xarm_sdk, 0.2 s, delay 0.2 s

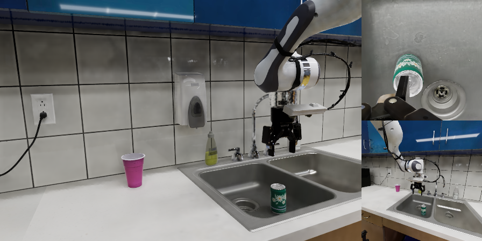R 538 -151 135, -2 1 -100, 4 100 1, 88. Camera -49 462 373, 92 -37 -14, -38 -92 -4
arm.set_servo_cartesian([537.7, -150.9, 134.8, 179.6, -1.0, 177.9])
arm.set_gripper_position(850)

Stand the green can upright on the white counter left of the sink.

arm.set_servo_cartesian([582.6, -187.4, 91.1, 179.4, -0.1, 178.4])
